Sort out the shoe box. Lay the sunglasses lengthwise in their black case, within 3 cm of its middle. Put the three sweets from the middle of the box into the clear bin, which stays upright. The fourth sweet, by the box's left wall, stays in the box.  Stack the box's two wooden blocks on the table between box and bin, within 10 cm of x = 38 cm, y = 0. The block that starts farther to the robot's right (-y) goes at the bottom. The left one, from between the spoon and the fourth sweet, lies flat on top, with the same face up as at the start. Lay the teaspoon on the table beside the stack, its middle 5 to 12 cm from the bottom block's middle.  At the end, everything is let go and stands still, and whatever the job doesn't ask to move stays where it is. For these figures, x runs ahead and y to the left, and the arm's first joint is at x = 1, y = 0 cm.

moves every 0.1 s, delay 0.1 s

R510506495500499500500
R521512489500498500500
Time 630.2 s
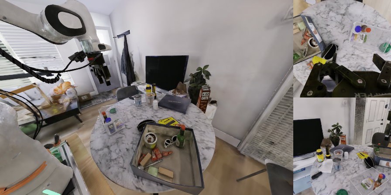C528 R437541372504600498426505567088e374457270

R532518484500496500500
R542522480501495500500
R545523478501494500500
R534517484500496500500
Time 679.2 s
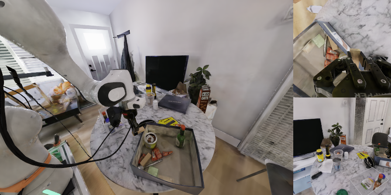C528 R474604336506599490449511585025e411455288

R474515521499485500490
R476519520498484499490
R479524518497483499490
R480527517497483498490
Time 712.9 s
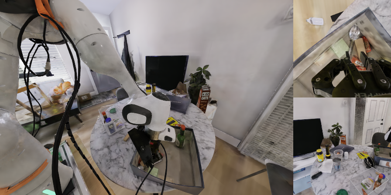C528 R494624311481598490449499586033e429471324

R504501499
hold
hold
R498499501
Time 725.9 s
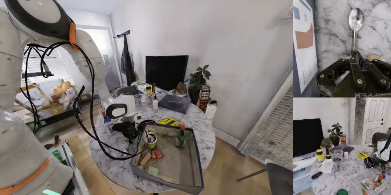C528 R462640347493597479405500532010e420475337

R502502501
R502502501
R502502500
R501502500
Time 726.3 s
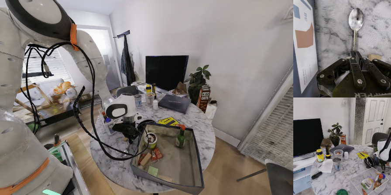C528 R462641347493598480405500532010e420475337

hold
hold
hold
hold
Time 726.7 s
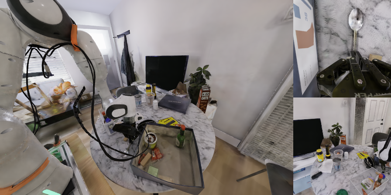C528 R462641347493598480405500532010e421475337

R500500500500500500536
R500499500500500500536
R500488500500500500536
R500477499500500500525
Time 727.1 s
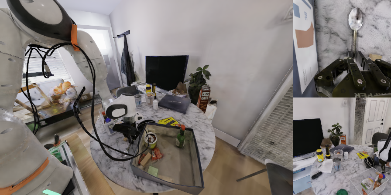C528 R462641347493598480405500531025e421475337

R501456497500502501516
R502436495500504502506
R504422487501509504500
R504415479502512506500
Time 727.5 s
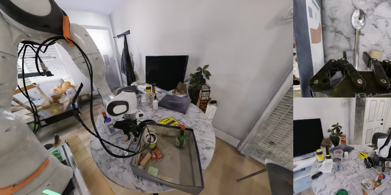C528 R466633348493598480405500533046e418471332

R508417468503515507500
R511422461503516508500
R516432455504517508500
R520440452503517508500
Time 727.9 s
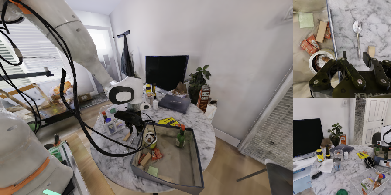C528 R473612341486598485411494545046e414460313

R523453453502515507500
R524464456501513507500
R522474462501510506500
R520488465500508506500
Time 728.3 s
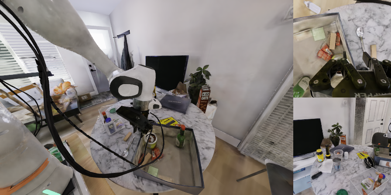C528 R482599329479598493420487558046e413456300

R519498468501508506500
R515516473500508506500
R513531477500507506500
R507543484498505505500
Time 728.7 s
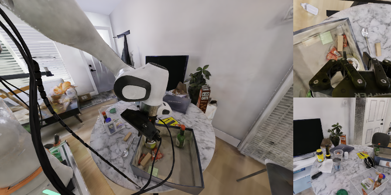C528 R489599321476597499425482564046e416458301

R505547489497503503500
R503546493496501502500
R502539496497500502500
R502530497
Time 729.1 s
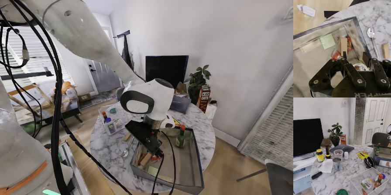C528 R489611318473596499428480567046e424463311

R503523498
R504516498
R503512498
R503510498
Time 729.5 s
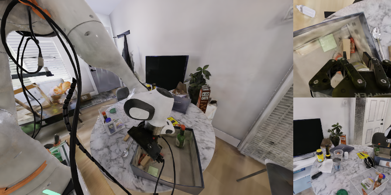C528 R490619318472596498428480567046e429468318

R502509499
R502509499
R501509499
R501507499
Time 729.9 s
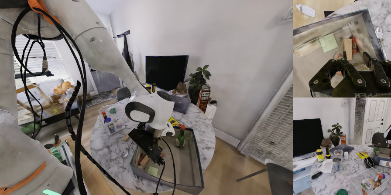C528 R490622318472596498428480567046e431469319

R501504499
hold
R502499499
R501498499
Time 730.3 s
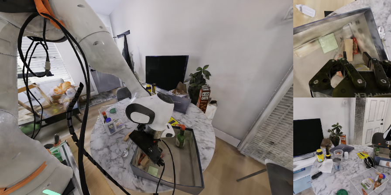C528 R490624318472596498428480567046e432471320

R501498499
hold
hold
hold
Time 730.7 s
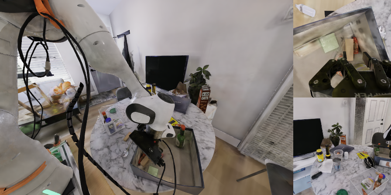C528 R490624317472596498428480567046e432471320

R499498500
R499498500
R499498500
R499498500
R499498500
R499498500
R499498500
R499498500
R499498500
R499498500
R499499500
hold
R498499500
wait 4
R499510500
R499520501499499500500
R499528501
R500534501
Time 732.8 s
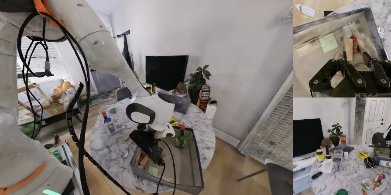C528 R490624318471596498428480567046e432471320

R503533500
R506532500
R508529500
R509524501501499497500
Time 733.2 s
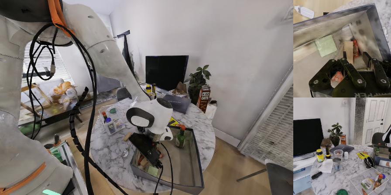C528 R488630318470595496428480567046e435474323

R509522501501499497500
R509521501501499497500
R508520502501499497500
R507520501
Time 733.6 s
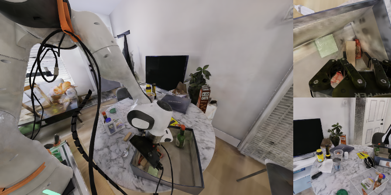C528 R488633318470595496428480567046e437476324

R507519501
R507518501
R507517501
R507517501
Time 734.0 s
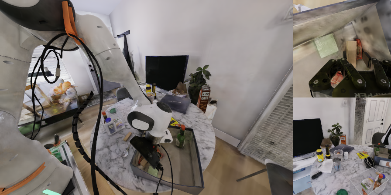C528 R488635318470595496428480566046e438477325

R507515500
R507514500
R507513500
R507513501
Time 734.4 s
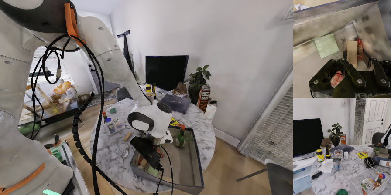C528 R488636318470595496428481566046e438478325

R506513501
R505512500
R503509499
R502505500
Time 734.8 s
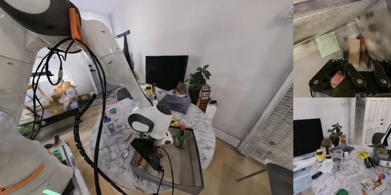C528 R489638318472596497427481566046e439479326

hold
R501498501
R500498501
hold
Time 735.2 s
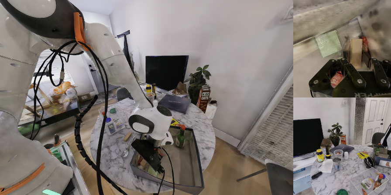C528 R490639318472596496427481566046e440481327

hold
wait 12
R499498500501501501460
R499499500501501501460
R499499500501501501460
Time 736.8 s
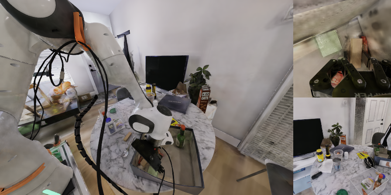C528 R490639318473596497427482566038e440481327

R498499500500500501467
R498499501500500501474
R497500501500500501474
R498500501500500501474
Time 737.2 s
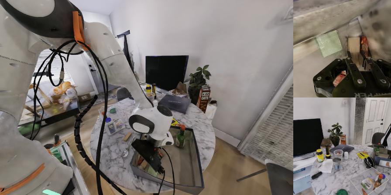C528 R490639318472596497427481566026e440480326

hold
hold
hold
hold
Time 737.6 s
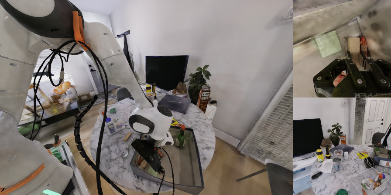C528 R490639318472596497428481566026e440480326

R500495500
R500490500
R500479500
R500469498
R499458496
R498450495
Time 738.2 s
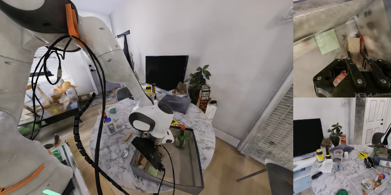C528 R490635319472596499428479566026e438477324

R497461496
R496475497
R495488496
R495497494497500500490
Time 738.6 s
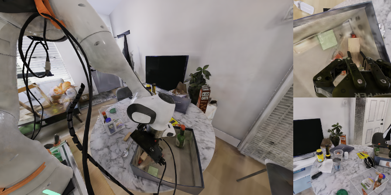C528 R491624320472596500428479566026e433471319

R497500493496500500490
R499501493496499499490
R500500495497499499490
R502500497
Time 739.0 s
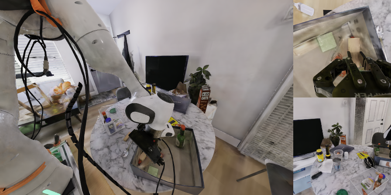C528 R489623319471596499428479566026e432470319

R502500498
R503501498
R503501499
R502501499
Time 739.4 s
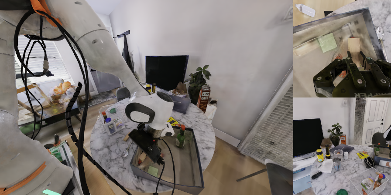C528 R489623318471596497427480566026e431470319

R502501500
hold
hold
hold
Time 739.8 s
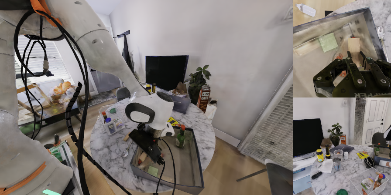C528 R490623318472596497427481566026e431470319

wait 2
R500490500
R500478500
R499459502
R496441505501499501490
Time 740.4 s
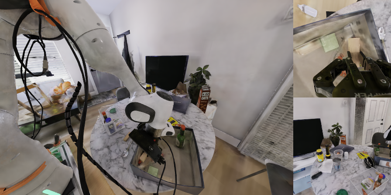C528 R491622317473596495426483565026e430469318

R487434513502498502490
R480435518503498502490
R470448527504497502490
R463461531503497502490
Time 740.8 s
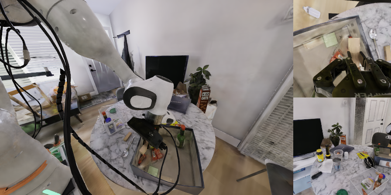C528 R491606320474596493424484563026e422462310

R459479535503496502490
R457492536502496502490
R460500534501496503490
R464508533500495502490
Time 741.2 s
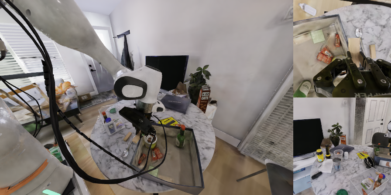C528 R481600330473596494422482559026e415457302

R468512533500495501490
R470515533501496500490
R470520534501496500490
R470523535501497501490
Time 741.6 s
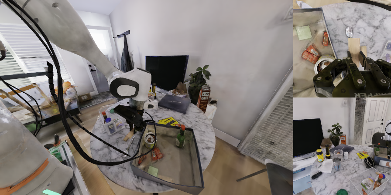C528 R471604339474596492418482554025e413457304

R472526534501497501490
R473529534501497501490
R476529531
R479527528500498501490
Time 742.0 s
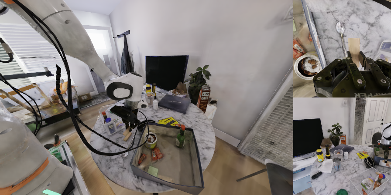C528 R462610348474596491415482550025e413459310

R483524523
R490516516
R493513515
R495511515501500501490
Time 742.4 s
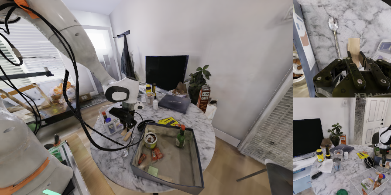C528 R457616353475596489414483548025e413461317

R495511516
R494511516
R495511516
R496510515
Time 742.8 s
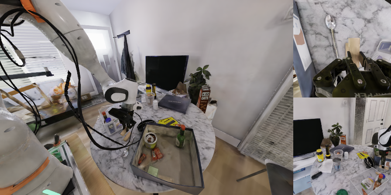C528 R455618355475596489413483547025e413462319

R496510514
R496510514501500502490
R497508513
R499506512
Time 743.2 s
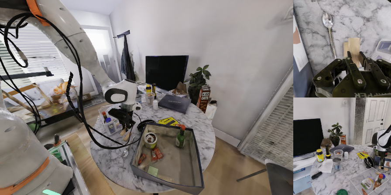C528 R453620357475596489413483547025e414463321

R501505510
R501504509
R501504509
R501504509
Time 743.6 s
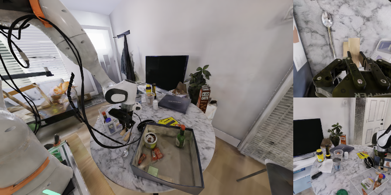C528 R453621358475596489413483547025e414463322

R501503507
R500503504
R500502502
R499500500
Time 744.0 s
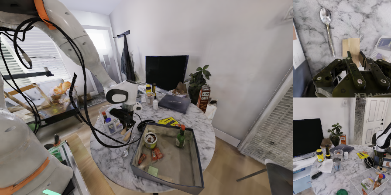C528 R454622360474596490414482547025e414464324

hold
R498498499
R498497499
R498497499
R499497499
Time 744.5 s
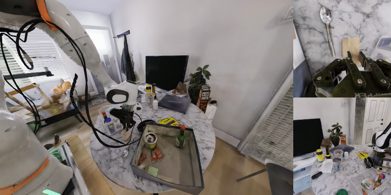C528 R454622360474596490413481546025e414465324

R499497499
R500497500
R500498500
R500498500
R500498499
R500498499
hold
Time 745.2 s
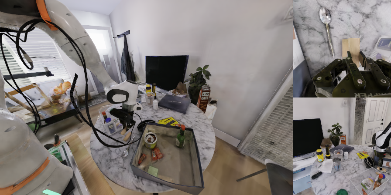C528 R453622360473596490414481547025e414464324

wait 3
R499501498
R499512499
R500521499
R500526499
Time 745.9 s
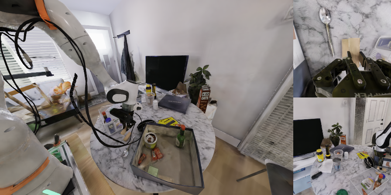C528 R453622360473596490414480547025e415465324

R503530499
R505531501
R507529502
R508527504
